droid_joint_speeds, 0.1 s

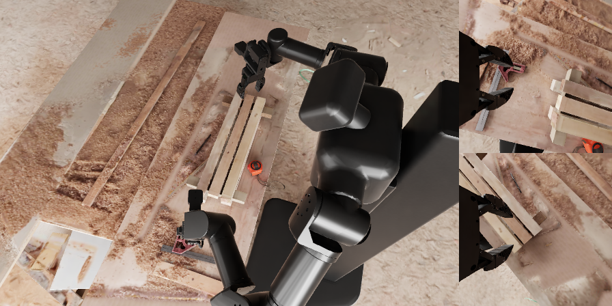R joints -2 -45 -10 -86 -131 58 -85, 354 -451 163, 7 0 -100, -66 -75 -4, 76. L joints -25 47 -54 -113 -5 63 -41, 389 204 90, 20 -17 -96, -94 -33 -14, 59. Camera 145 522 1329, 15 -48 -86, -95 -30 0

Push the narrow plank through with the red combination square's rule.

[-0.02, -0.30, 0.29, 0.31, -0.20, -0.74, 0.39, 0.29, -0.72, -0.29, -0.73, 0.75, -0.33, -0.38, -0.62, 0.45]
